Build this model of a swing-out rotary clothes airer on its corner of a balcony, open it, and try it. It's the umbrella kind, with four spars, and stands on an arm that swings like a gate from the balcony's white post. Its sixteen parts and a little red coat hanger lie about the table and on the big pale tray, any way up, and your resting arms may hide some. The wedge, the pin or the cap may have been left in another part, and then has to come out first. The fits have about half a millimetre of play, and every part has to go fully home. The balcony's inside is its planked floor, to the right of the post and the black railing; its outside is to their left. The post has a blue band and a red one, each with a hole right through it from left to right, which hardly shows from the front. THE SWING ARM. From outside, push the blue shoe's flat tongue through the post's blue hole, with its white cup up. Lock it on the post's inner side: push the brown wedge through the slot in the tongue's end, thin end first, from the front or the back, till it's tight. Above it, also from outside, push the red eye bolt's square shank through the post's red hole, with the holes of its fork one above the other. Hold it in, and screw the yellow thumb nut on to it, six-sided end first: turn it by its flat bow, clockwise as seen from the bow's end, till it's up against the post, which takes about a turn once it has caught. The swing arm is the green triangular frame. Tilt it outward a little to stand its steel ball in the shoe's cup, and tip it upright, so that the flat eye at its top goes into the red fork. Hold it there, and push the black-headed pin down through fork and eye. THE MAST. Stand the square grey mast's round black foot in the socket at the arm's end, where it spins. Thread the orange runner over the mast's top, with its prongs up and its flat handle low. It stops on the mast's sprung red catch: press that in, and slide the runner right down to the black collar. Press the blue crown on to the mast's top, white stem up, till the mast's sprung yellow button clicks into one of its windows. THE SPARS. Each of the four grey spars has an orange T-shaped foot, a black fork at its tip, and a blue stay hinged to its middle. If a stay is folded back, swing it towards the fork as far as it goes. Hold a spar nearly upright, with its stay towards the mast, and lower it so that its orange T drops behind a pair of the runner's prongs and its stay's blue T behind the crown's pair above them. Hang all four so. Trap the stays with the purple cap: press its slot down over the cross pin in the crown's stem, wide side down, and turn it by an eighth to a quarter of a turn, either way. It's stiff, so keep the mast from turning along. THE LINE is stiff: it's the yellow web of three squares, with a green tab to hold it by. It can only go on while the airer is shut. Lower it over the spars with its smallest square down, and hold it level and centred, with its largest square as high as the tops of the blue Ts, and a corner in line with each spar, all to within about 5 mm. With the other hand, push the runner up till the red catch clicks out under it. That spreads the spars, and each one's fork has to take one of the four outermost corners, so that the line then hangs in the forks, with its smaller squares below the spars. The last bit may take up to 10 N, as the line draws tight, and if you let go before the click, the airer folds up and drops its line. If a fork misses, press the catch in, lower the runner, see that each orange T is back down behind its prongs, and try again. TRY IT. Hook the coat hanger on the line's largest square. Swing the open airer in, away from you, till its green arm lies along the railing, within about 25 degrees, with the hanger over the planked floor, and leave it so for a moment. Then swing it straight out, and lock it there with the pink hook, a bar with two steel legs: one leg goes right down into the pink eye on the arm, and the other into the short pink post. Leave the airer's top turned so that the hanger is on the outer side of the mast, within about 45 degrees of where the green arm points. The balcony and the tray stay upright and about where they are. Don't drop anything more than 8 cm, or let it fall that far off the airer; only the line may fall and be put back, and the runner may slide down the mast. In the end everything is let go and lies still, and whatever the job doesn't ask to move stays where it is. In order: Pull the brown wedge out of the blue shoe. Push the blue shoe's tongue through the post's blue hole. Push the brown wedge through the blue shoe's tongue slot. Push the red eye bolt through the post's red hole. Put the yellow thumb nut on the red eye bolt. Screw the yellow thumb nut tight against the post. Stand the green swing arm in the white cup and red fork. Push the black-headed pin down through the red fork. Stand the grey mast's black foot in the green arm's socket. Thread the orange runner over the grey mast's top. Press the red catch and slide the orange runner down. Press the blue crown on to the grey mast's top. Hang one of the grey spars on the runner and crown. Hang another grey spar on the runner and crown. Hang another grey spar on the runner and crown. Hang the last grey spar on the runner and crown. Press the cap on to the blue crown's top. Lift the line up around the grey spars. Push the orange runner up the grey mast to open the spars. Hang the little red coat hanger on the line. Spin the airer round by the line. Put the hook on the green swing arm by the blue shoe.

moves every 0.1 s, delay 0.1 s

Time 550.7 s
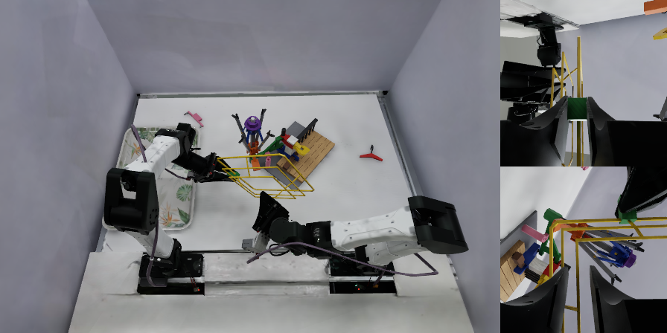C560 R512702342442540571446416503025 L491700356580558484526490596018

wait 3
R503496486500500501500
R506491472500499502500
R507491473
R508494483 L498490501504498498490
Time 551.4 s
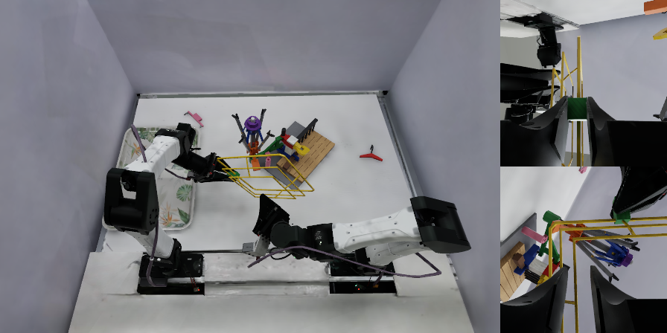C560 R511700338439539569448415502026 L491700356580558484526490596018

R509501498500505498500 L496479502507496497490
R508506502501505496500 L495470503510494495490
R507506502501504497500 L494465504511493494490
R505506501501503497500 L494467506510492493490
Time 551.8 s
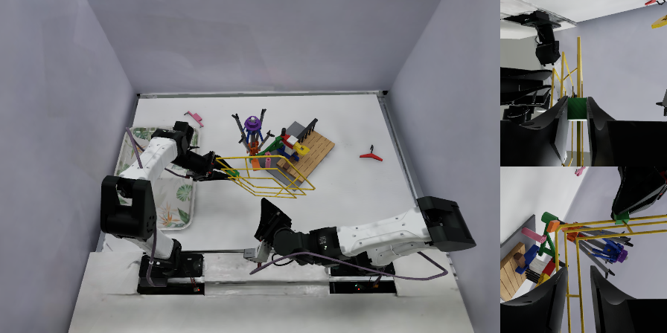C560 R512698335438538569450414503026 L491695356581557490524483595018

R505506501501502497500 L494470507508492493490
R504506501501501497500 L494468507508492493490
R503505500501501497500 L493465507509491493490
R502505499 L492460507511491493490
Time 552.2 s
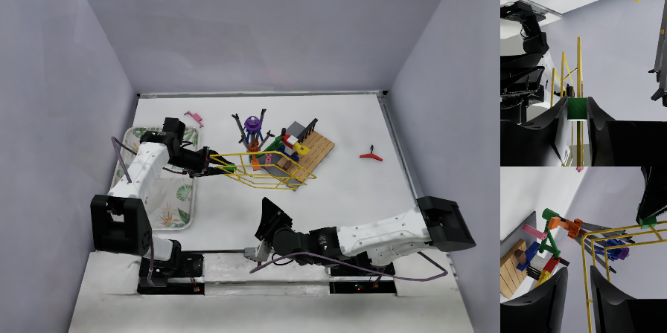C560 R513698335440538570449414503026 L489685356585553501517473595018

R501505499 L491456508513491493490
R492501507501503502500 L491452508515492494490
R485497515503507505500 L490448509516492494490
R482494517503508507500 L492454509515493495490
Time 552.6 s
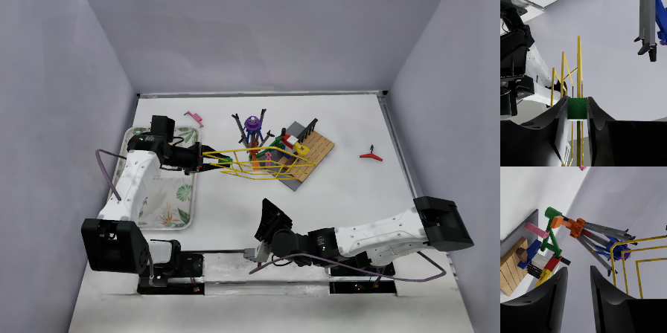C560 R513700335442539571446416503026 L487674356587548513508462592018

R479487523505511512500 L491453509516493497490
R479482526506512515500 L490453509517493498490
R481482524506511515500 L489457510516493499490
R481485528507513516506 L487458512518492502490
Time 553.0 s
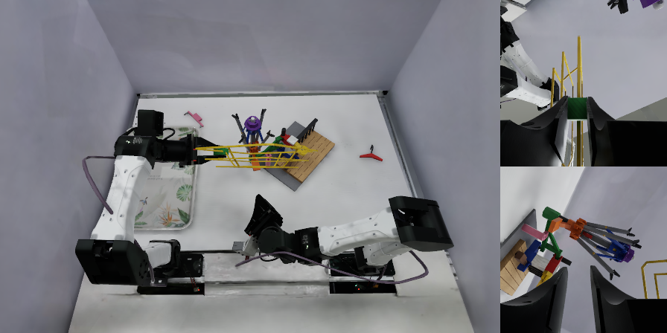C560 R508702341448535578450414505026 L485661357587543524501449586018

R482485532507515517506 L486460514519491505490
R482488538508517519507 L484463519521489507490
R485491541509519519500 L483469522521486510490
R491495540509519520505 L483477523521484512490
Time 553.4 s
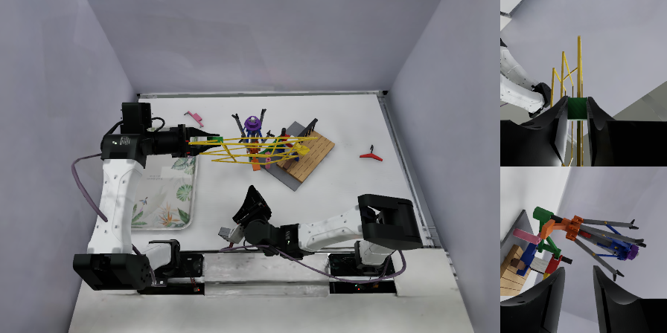C560 R503704349457526586459409507033 L482650358585540536497436577018

R495497538509519520500 L484480526523483513490
R501500537509518520500 L484481529524482513490
R505502536509518519500 L484481531526481513490
R509505534509518518500 L484483533526479512490
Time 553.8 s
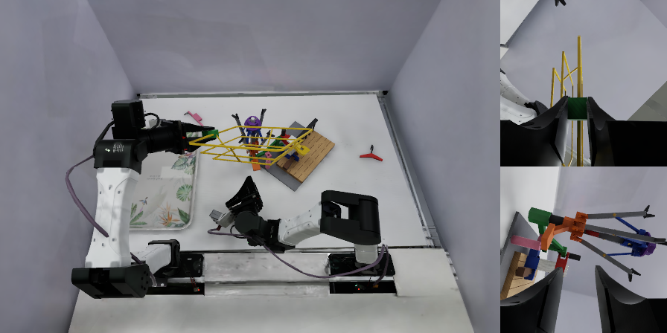C560 R501709360471515595471404507036 L479646362576540552496424565018

R511507532508518517500 L486487534526479511490
R513507527507515516506 L486491536525478510490
R514507522507513514506 L486491539525477510490
R514505518506511512506 L486492542526476509490
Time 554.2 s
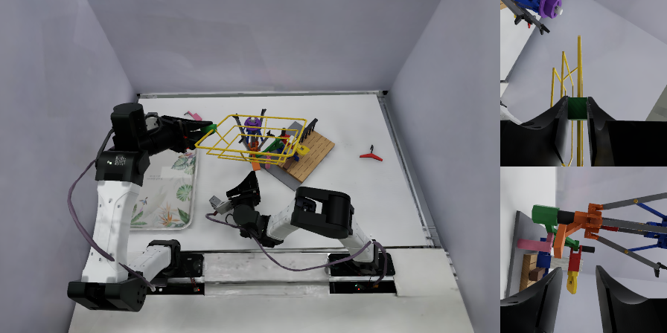C560 R504715368486507599483402505040 L477646366564536568496413550018

R513506517506510511500 L486492543527476509490
R512504515505509510500 L485494544527475508490
R511503514504508509500 L485493545528474507490
R510502512504506508500 L486495544529474506490
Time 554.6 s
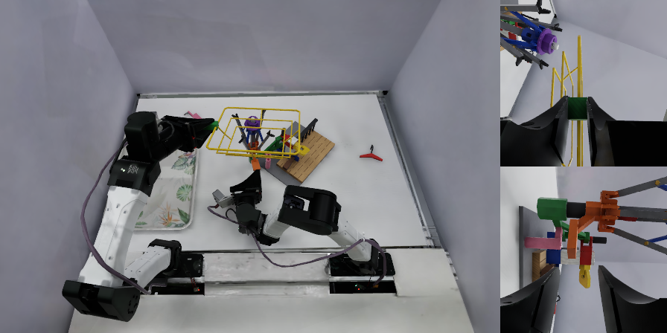C560 R508720372496503600490401503043 L477652374550531581498407536018

R507500510503504507500 L486494542530474506490
R505498508503503505500 L485485534527478504490
R502496507502501504500 L485480529526481502490
R500495506502500503500 L484483525523482502490
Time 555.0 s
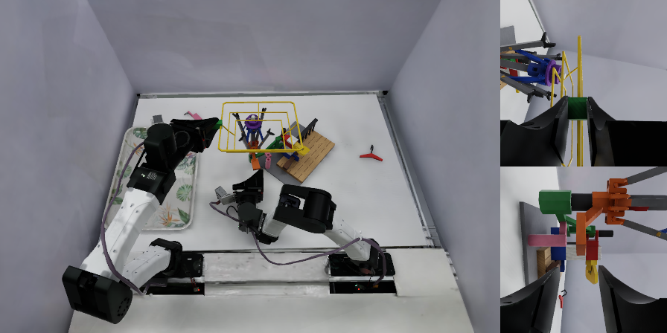C560 R510722373501501600494400501043 L478659382537521590500402522018

R500495506 L486488523520484501490
R500495506 L489489520518486501490
R500496506 L489490518515487501490
R500496505 L489492515512489501490
